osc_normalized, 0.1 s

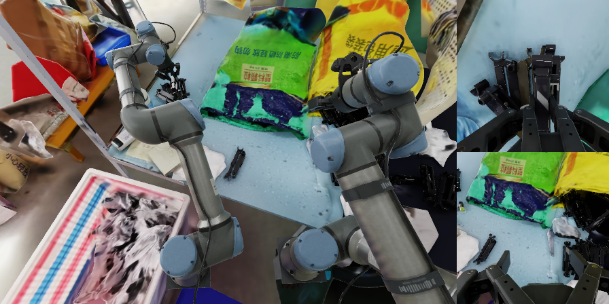R 374 -266 422, 49 1 -87, 2 -100 -1, 88. L 870 308 101, 5 -19 -98, 17 -97 19, 22. Camera -120 48 1013, 51 -1 -86, -4 -100 -2

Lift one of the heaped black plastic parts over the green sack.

[0.000, 0.000, 0.000, 0.000, 0.000, 0.000, -1.00, -0.002, -0.001, 0.031, 0.000, 0.000, 0.000, 0.99]
